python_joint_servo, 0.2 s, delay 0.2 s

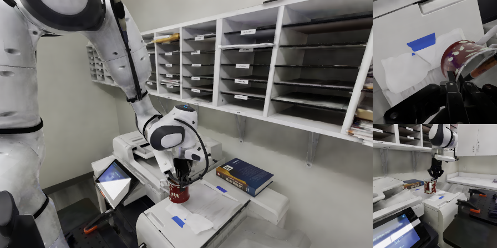R joints -20 10 13 -148 10 159 8, 448 -44 128, 3 10 -99, 43 89 10, 6. Camera 10 -467 616, 70 63 -33, 67 -74 -1
arm.servo_j([-0.349, 0.168, 0.220, -2.579, 0.176, 2.781, 0.133])
arm.gripper.move(0.006)

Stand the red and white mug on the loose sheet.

arm.servo_j([-0.337, 0.320, 0.192, -2.345, 0.061, 2.690, 0.050])
arm.gripper.move(0.001)
